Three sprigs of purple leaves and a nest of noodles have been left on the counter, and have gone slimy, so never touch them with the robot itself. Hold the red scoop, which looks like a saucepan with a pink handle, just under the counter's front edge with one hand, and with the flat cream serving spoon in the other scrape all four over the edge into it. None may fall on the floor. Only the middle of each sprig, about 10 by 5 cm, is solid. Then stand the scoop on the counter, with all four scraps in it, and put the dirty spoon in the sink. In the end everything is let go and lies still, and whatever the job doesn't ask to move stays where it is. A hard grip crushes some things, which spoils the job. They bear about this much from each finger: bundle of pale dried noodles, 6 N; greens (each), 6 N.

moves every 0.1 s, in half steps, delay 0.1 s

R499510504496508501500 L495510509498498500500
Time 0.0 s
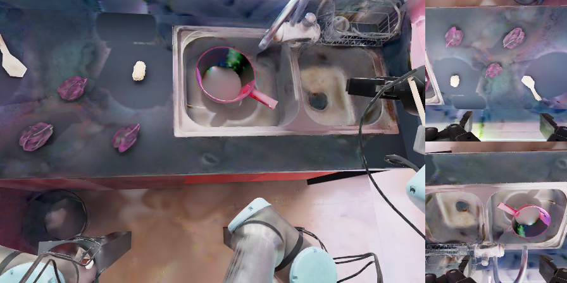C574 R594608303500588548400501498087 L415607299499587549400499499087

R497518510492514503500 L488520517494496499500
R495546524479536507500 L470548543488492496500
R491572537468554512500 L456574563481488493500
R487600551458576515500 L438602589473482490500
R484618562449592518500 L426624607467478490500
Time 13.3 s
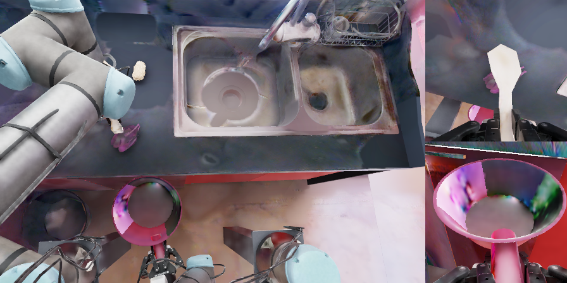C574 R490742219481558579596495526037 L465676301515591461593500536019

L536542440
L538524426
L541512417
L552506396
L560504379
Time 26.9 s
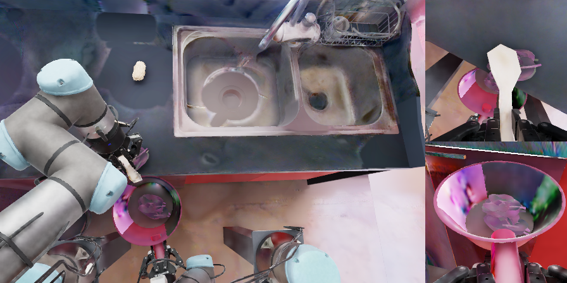C574 R490742219481558579596495527037 L474682270519591463589500546019

L537500420500524500490
L548502397500516500490
L553496390500508500490
L555492388
L539466420
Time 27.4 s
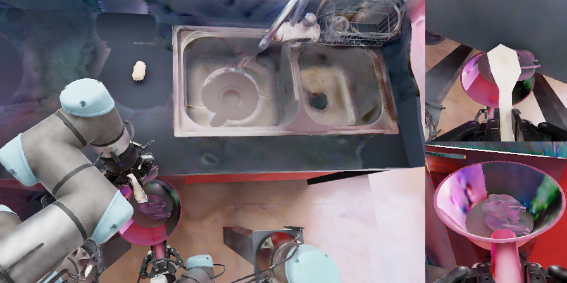C574 R490742219481558579596495527037 L480681257516591461592500539019

L523444450
L506426501500502500490
L493414539500506500490
L488426595500512500490
L484442641500520500490
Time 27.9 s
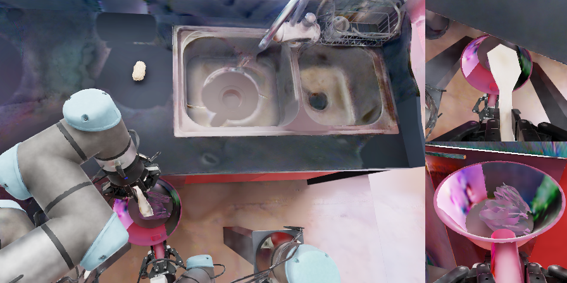C574 R490742219481558579596495527037 L482672255516591461593500537019

L483464679500526500490
L483480706500530500490
L482492719500532500490
L483498728500534500490
L482502730498534500490
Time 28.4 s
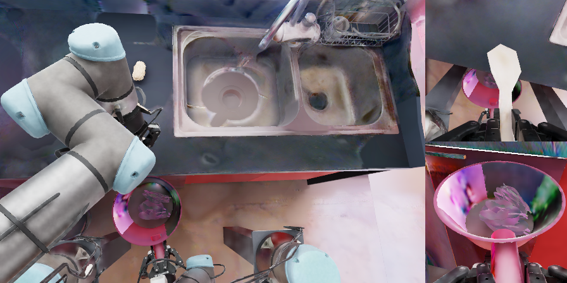C574 R490742219481558579596495527037 L480667284510591459597500524019

L482502732498534500490
L483504722498532500490
L483504710500530500490
L486504670500526500490
L489504634500520500490
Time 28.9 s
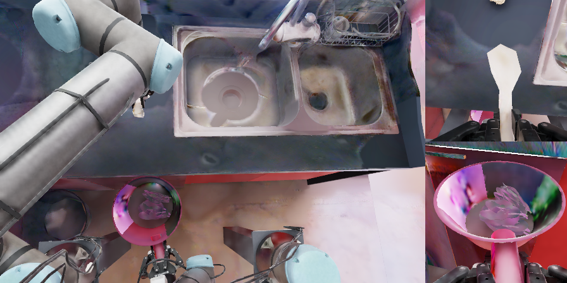C574 R490742219481558579596495527037 L478667317503591458600500507019

L493504586500514500490
L495502552500508500490
L497502526
L498502512
L499502506
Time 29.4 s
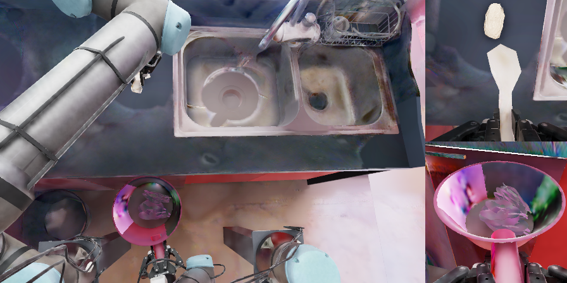C574 R490742219481558579596495527037 L477667327500591458600500501019

hold
hold
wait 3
L496500512
L495500526
L485502567
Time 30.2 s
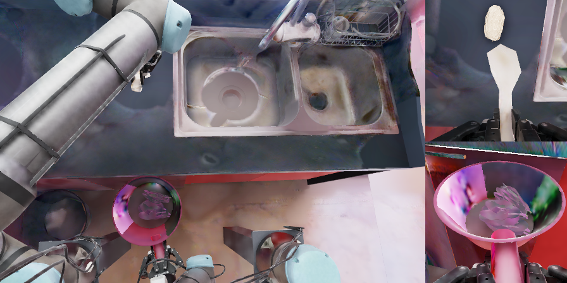C574 R490742219481558579596495527037 L477668329500591458600500501019

L477504602
L468506639
L460510666500502500490
L462524654
L466536635
